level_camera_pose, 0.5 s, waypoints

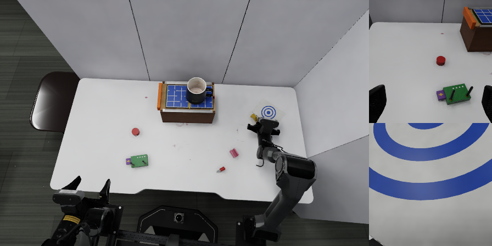R 379 939 399, 20 43 88, 98 0 -21, 25. L -311 737 82, 10 49 86, 99 -5 -9, 100. Camera 996, 0 93 38, 100 0 0
R595735350520543588598500479025 L422684271510549586599495491100

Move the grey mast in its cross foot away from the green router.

R595735350520541589598500479000
